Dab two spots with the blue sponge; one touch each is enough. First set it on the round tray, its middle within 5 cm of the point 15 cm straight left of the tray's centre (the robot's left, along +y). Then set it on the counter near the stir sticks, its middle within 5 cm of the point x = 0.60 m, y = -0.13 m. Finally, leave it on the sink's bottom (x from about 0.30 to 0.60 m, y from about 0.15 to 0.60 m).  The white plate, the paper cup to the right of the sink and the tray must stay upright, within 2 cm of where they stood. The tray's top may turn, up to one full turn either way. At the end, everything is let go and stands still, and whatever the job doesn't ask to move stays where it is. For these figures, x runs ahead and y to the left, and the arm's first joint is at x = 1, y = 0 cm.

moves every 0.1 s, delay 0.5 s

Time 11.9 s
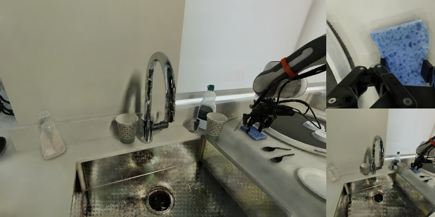C524 R618605419499600501400499505052e631476319

R502499501
R502499501
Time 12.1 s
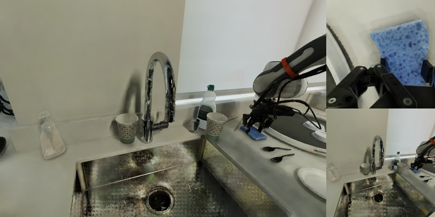C524 R617605418500600501400500505052e631475318

hold
hold
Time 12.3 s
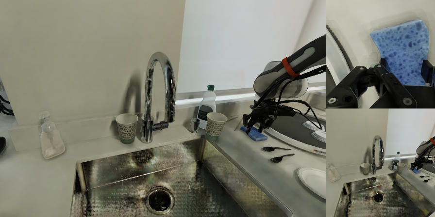C524 R617605417500600500400500505052e631475318

hold
hold
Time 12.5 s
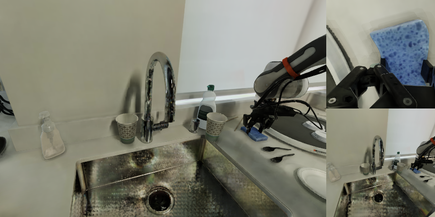C524 R618605417500600500400500505052e631475318

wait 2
R499487501
R499474501
R495448496
R490426491
R478413480
R466409469
R452422454499498500490
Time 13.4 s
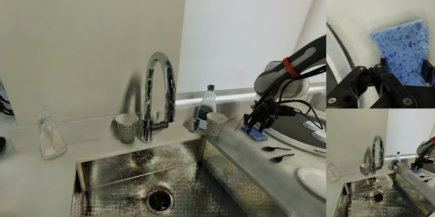C524 R618604417500600501400500505052e631475317

R443436444499496500490
R437456434499495500490
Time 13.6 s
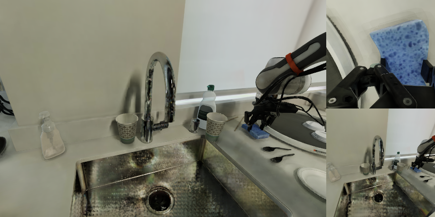C524 R618598417500600501400500504052e632473315

R434470429499494500490
R434483426499493500490
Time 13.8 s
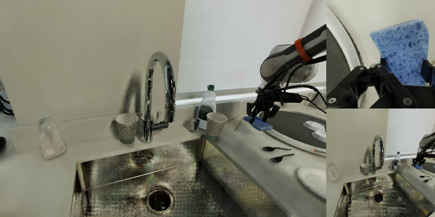C524 R615582414500600501400500505052e634468306

R434490425499492500490
R434498426499492500490
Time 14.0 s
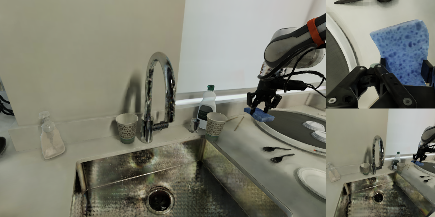C524 R609573410500600501400500504052e635465300

R435502427499492500490
R436513429500492500490
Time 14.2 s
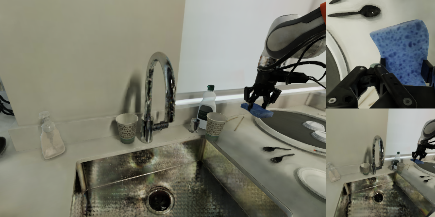C524 R599566401500600501400500501052e636462292

R436522432500493501490
R440539439500493502490
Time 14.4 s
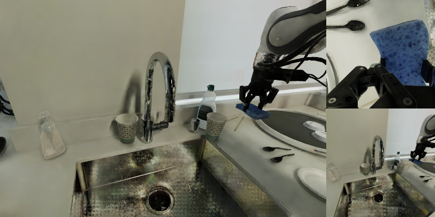C524 R588563390500600500400500497052e637461286

R443553445500494502490
R451569455499495502490
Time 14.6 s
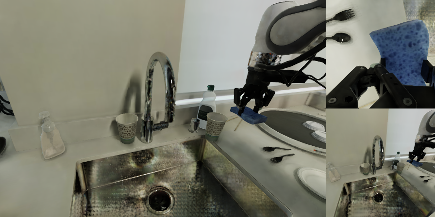C524 R578563379500600500400500492052e637460282

R456580464499496502490
R464590474499498502490
